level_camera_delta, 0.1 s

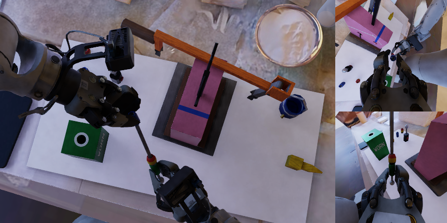R -24 792 38, -68 31 67, 73 19 65, 17. L -61 648 121, 76 60 -25, 9 -49 -87, 15. Camera 864, 0 98 20, 100 0 0

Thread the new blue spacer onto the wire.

R500500500500500500483 L510540474498501500485
